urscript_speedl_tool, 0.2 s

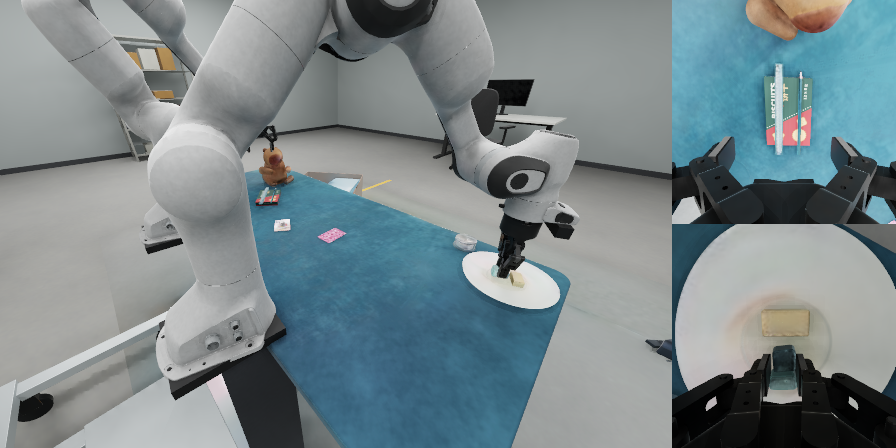R 427 414 510, 0 100 0, -36 0 -93, 22. L -311 240 1052, 0 100 0, 100 0 8, 85. Camera 450, 0 49 87, 100 0 0

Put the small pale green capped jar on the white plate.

speedl(in_tool([-0.001, 0.001, 0.001, 0.00, 0.00, 0.00]), a=5) # right
rq_move(255) # right
speedl(in_tool([0.000, 0.000, 0.000, 0.00, 0.00, 0.00]), a=5) # left
rq_move(0) # left
